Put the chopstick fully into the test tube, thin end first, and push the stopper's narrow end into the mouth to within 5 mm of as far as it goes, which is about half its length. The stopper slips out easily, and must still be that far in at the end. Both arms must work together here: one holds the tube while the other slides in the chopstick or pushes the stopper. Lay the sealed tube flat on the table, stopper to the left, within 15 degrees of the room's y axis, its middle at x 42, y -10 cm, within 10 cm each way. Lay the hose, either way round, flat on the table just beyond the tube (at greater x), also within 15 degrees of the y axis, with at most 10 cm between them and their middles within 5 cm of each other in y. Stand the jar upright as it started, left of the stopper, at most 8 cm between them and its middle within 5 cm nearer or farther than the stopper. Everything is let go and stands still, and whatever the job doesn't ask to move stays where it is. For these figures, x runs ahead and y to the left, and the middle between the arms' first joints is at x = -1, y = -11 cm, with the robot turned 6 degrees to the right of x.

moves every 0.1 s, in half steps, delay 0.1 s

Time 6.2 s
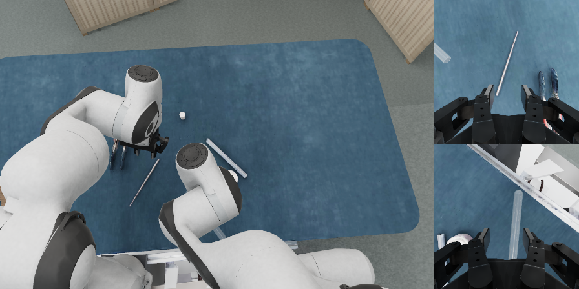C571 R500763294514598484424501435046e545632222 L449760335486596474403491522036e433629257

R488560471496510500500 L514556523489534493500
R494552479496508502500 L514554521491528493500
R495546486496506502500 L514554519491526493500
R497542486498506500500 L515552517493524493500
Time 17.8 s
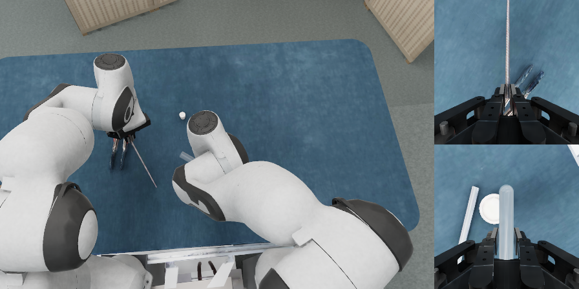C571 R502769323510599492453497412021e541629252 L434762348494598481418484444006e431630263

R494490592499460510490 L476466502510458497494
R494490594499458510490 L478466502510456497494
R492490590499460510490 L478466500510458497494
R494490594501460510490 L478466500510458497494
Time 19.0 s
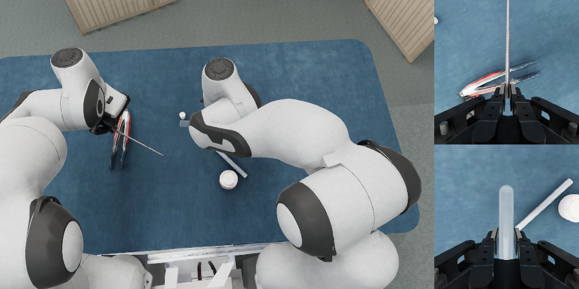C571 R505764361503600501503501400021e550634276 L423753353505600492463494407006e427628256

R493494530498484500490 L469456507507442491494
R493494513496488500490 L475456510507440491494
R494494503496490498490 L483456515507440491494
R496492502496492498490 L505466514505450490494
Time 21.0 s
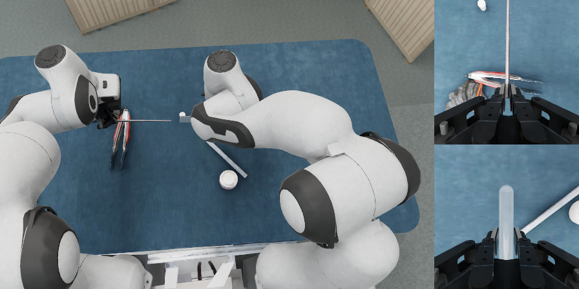C571 R505764366501600501509501400021e552635280 L425747357513599501510499401006e427628252

R496492500498494498490 L506494501
R496492500498494498490 L506494501
R494494499 L506494501
R494496499 L504494500
R496498500 L504494500
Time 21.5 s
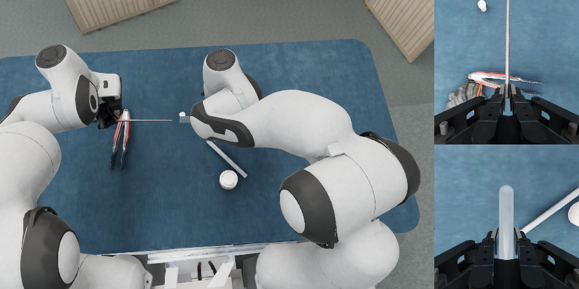C571 R505764366502600501511500401021e552635280 L426747357513599501511499401006e427628252

L502494500
L502494500
L502494500
L502496500
L502496500
L500496500
L500496500
L500496498
L500496498
L500496498
L500496498
L500496498
L504496498
L510496499502498498494
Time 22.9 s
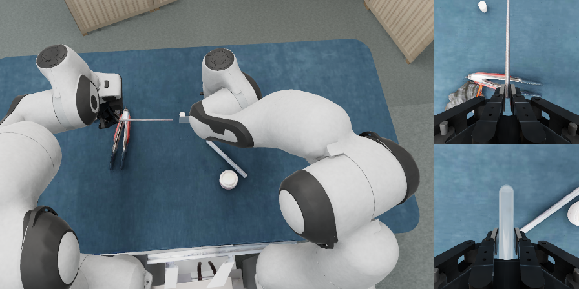C571 R504763366502600500512500401021e551635280 L426747357513599501511499401006e427628252

L512496497
L516498497
L518500496
L517500493
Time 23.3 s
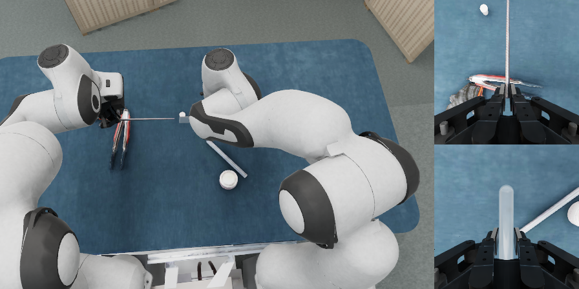C571 R504763366502600500512500401021e551635280 L428746358514599501512500401006e427628252

L517502493
L518502496
L516502495
L518504496
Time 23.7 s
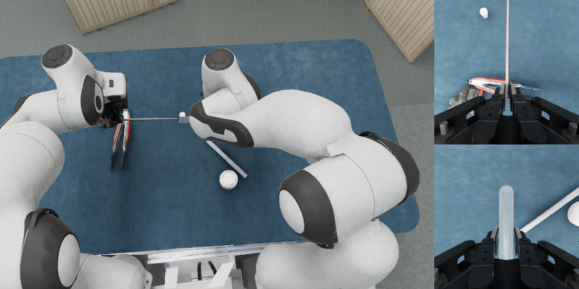C571 R504763366502600500512500401021e551635280 L430746358514599501512500401006e427628252

L520504496
L518504498
L520504498
L520506498
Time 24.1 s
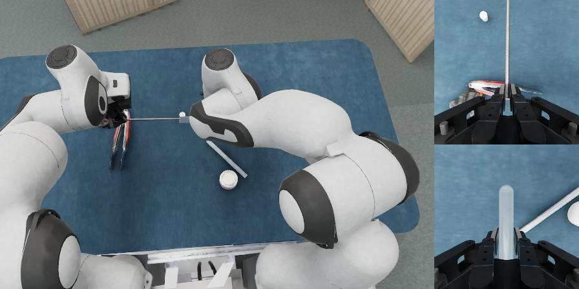C571 R504763366502600500512500401021e551635280 L433747358514599502512500401006e427628252

L518506498
L512506497
L506506499
L504506498
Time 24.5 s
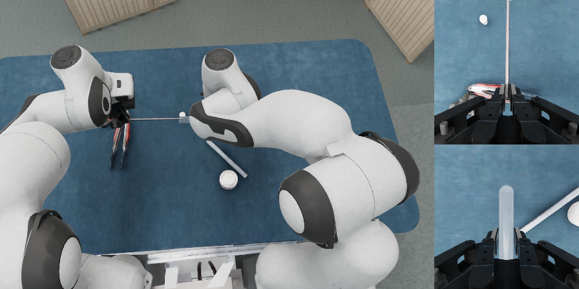C571 R504763366502600500512500401021e551635280 L435747358514599502512500401006e427628252

L502504498
L502506498
L502506498
L502506498
L502504498
L502504498
L502504498
L502504498
L500504498
L500504498
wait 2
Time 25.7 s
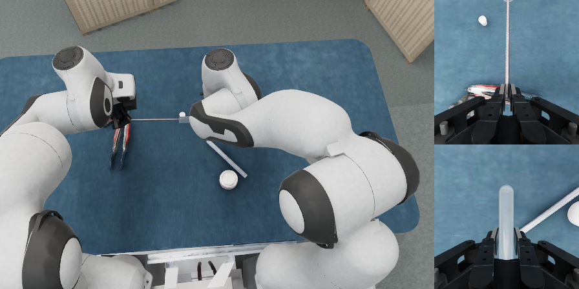C571 R504763366502600500512500401021e551635280 L436747358514599502512500401006e428628252

L496500500
L496500500
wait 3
L518504504
L538510505
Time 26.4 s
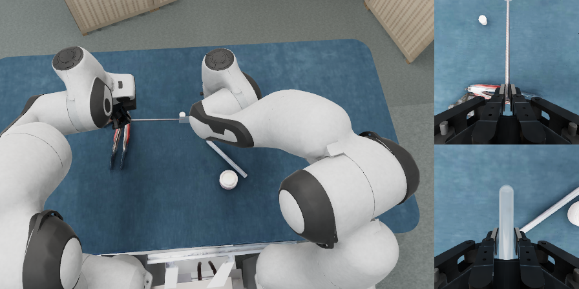C571 R504763366502600500512500401021e551635280 L435747358514599502512500401006e428628252

L565516510
L583522511
L573520510
L577522513
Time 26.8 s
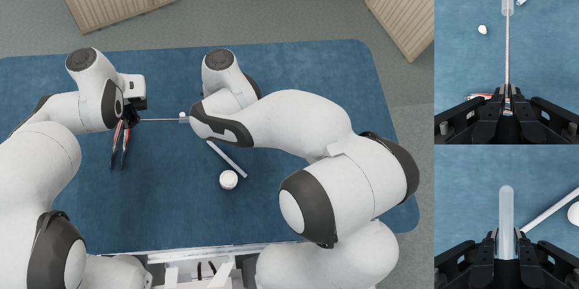C571 R504763366502600500512500401021e551635280 L444749358514599502512501401006e429628253

L581522517
L567518518
L575518520
L582518523
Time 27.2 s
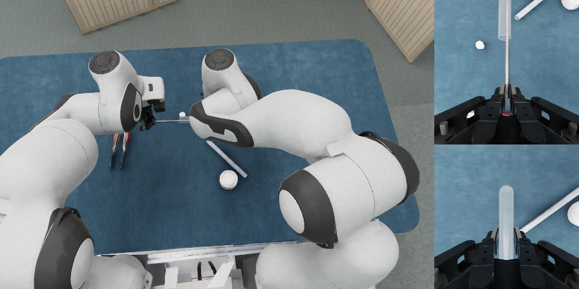C571 R504763366502600500512500401021e551635280 L454752358514599502512501401006e432629257

L568514522
L562512521
L555512519
L539508517
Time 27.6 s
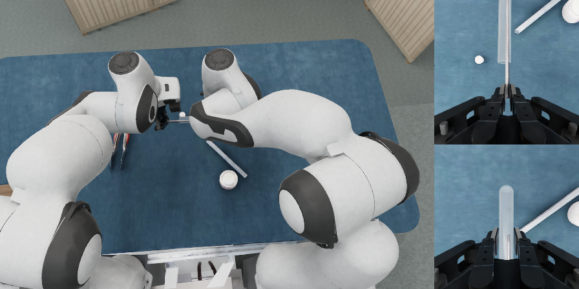C571 R504763366502600500512500401021e551635280 L464754360514599502512501401006e434629260

L525504516
L515502515500500498526
L509500513500500498526
L507500513500500500526
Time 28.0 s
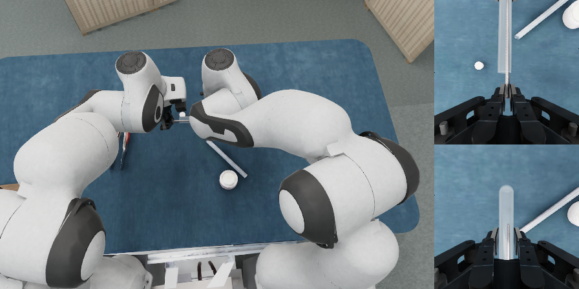C571 R504763366502600500512500401021e551635280 L467755360514599502513500401008e435630262

L507500511500502500522
L507500511500502500514
L507500511500502500505
L507500511
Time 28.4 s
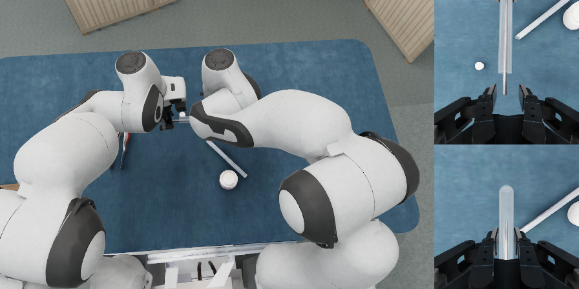C571 R504763366502600500512500401021e551635280 L467755360515599502513500401032e435630262

L507500511
L507500511
L503500508
L501502506
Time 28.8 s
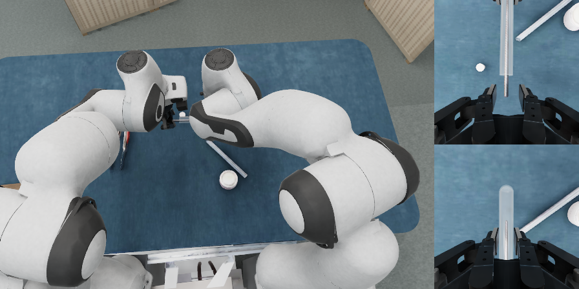C571 R504763366502600500512500401021e551635280 L468754361515599503512501401032e435630262

L498500504
L496500502
R524500502500502502490
R546500504
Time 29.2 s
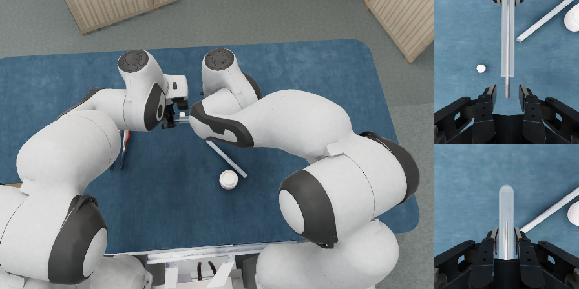C571 R504763366502600500512500401021e552635280 L468755362515599502512501401032e435630263

R574500508497500516490 L501500514498500504500
R592500508496498528490 L504500526497500506500
R582500505498498528490 L504500526497500506500
R574498502501498530490 L508502547497500514507
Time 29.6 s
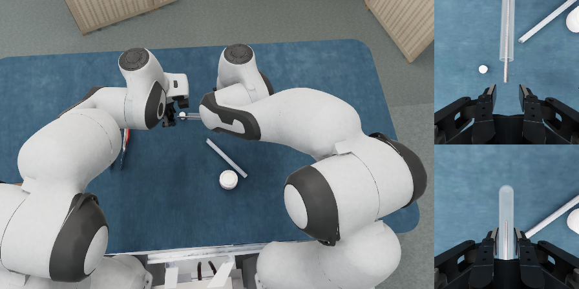C571 R513764369494600497510498401021e554635281 L469754363515599503512501401032e436630265

R557496495501498532490 L512502565494502520507
R537494491501496530490 L512502567494502520505
R537494491503496530490 L514526567492500519500
R537494491503496532490 L511552563492500519500
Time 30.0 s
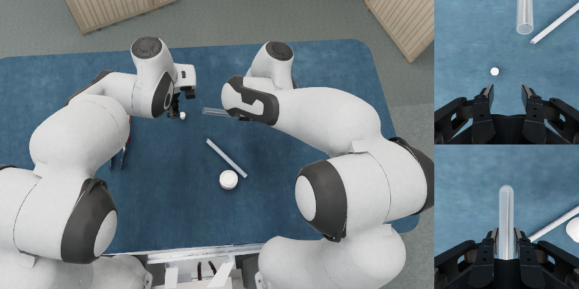C571 R522765371478597495510498401021e559635280 L471754372509600503511502401039e438632271

R535494491501496530490 L506564553492500517500
R535496491499496530490 L501574536493500513500
R527498490498496528490 L498572522495498510500
R519498494498496526490 L495562516497498506500
